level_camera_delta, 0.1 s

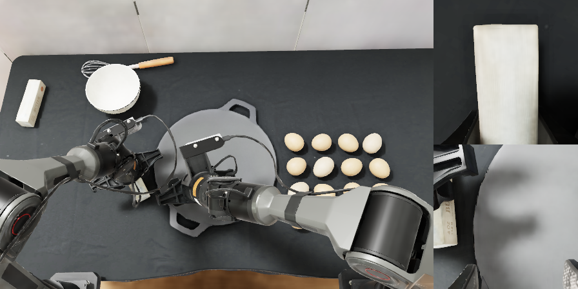R -80 781 236, -38 85 37, 89 23 39, 53. L -215 839 273, -8 98 16, 88 -1 48, 33. Camera 866, -2 92 38, 100 2 0

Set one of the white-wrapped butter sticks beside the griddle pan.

R500500500500500500499 L498502500499500501497
